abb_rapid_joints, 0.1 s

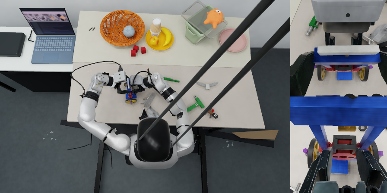R joints -79 -11 42 44 20 22 66, 319 111 92, -11 76 -64, 99 13 -1, 31. L joints -106 76 -102 18 -70 5 -69, 317 126 155, 9 -76 -64, -99 -13 1, 76. Camera -37 39 1046, 31 0 -95, 1 -100 1
T_ROB_R: MoveAbsJ [-79.4,-11.1,41.6,44.0,19.7,22.3,66.2], vmax, fine, tool0;
T_ROB_R: g_MoveTo 30.7;
T_ROB_L: MoveAbsJ [-105.5,76.2,-102.5,17.9,-69.9,4.8,-69.0], vmax, fine, tool0;
T_ROB_L: g_MoveTo 75.9;

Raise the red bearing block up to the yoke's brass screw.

T_ROB_R: g_MoveTo 0.0;
T_ROB_L: MoveAbsJ [-105.2,76.4,-102.4,18.1,-69.9,4.1,-69.1], vmax, fine, tool0;
T_ROB_L: g_MoveTo 35.1;
